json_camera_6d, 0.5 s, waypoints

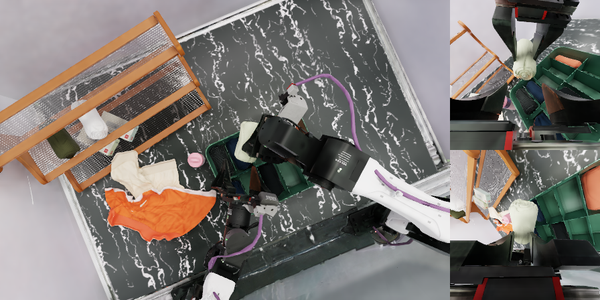R 70 -10 687, -42 -29 86, 86 15 48, 32. L 40 45 721, 17 -98 12, 89 21 41, 83. Camera 898, 0 -4 -100
{"right": {"position": [0.070, -0.010, 0.687], "rotation": [0.270, -0.944, -0.187, 0.865, 0.153, 0.478], "gripper": 0.032}, "left": {"position": [0.040, 0.045, 0.721], "rotation": [0.422, -0.041, -0.906, 0.891, 0.206, 0.405], "gripper": 0.083}}

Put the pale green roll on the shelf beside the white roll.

{"right": {"position": [0.067, -0.012, 0.674], "rotation": [0.310, -0.928, -0.207, 0.850, 0.172, 0.498], "gripper": 0.025}, "left": {"position": [0.046, 0.018, 0.706], "rotation": [0.427, 0.003, -0.904, 0.886, 0.196, 0.419], "gripper": 0.085}}
